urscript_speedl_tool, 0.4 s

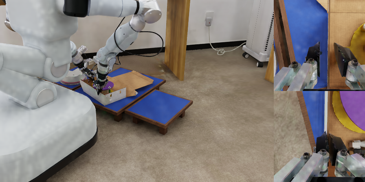R -232 804 1512, -22 94 26, 77 0 64, 3. L -294 799 1710, 39 85 35, 66 1 -75, 24. Camera 959, 0 46 89, 100 0 0

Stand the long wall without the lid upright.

speedl(in_tool([0.000, 0.000, 0.000, 0.00, 0.00, 0.00]), a=5) # right
rq_move(255) # right
speedl(in_tool([0.002, 0.001, -0.005, -0.01, 0.00, 0.00]), a=5) # left
rq_move(188) # left
